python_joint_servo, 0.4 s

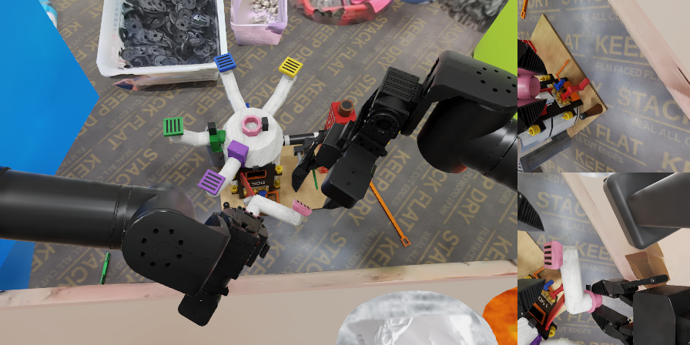R joints -109 -49 100 -104 -25 -11 80, 401 -94 243, -16 31 -94, 48 86 20, 51. L joints 62 147 71 -130 -26 -19 -71, 368 24 180, 48 -8 -87, 47 86 18, 25. Camera 146 3 873, 42 0 -91, 0 -100 0
right.servo_j([-1.911, -0.859, 1.752, -1.811, -0.443, -0.200, 1.403])
right.gripper.move(0.051)
left.servo_j([1.090, 2.565, 1.233, -2.269, -0.458, -0.334, -1.234])
left.gripper.move(0.025)

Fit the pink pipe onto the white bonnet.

right.servo_j([-1.876, -0.844, 1.773, -1.815, -0.411, -0.203, 1.363])
left.gripper.move(0.000)
